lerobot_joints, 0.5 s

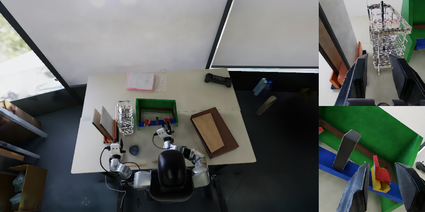R joints -42 -16 57 -11 30 41 -61, 356 12 124, 99 9 -6, 11 -86 51, 31. L joints -6 7 57 -49 15 56 -67, 244 299 155, 98 3 -21, 1 -100 -7, 29. Camera -99 42 1175, 49 0 -87, -3 -100 -2
{"right_j1.pos": -42.1, "right_j2.pos": -15.6, "right_j3.pos": 56.9, "right_j4.pos": -11.4, "right_j5.pos": 29.5, "right_j6.pos": 41.0, "right_j7.pos": -61.4, "right_grip.pos": 37, "left_j1.pos": -5.8, "left_j2.pos": 6.7, "left_j3.pos": 56.8, "left_j4.pos": -49.0, "left_j5.pos": 15.4, "left_j6.pos": 56.0, "left_j7.pos": -67.5, "left_grip.pos": 35}

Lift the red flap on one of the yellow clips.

{"right_j1.pos": -41.3, "right_j2.pos": -15.5, "right_j3.pos": 56.9, "right_j4.pos": -11.1, "right_j5.pos": 29.5, "right_j6.pos": 42.2, "right_j7.pos": -61.5, "right_grip.pos": 37, "left_j1.pos": -5.8, "left_j2.pos": 6.7, "left_j3.pos": 56.8, "left_j4.pos": -49.0, "left_j5.pos": 15.5, "left_j6.pos": 56.0, "left_j7.pos": -67.5, "left_grip.pos": 36}
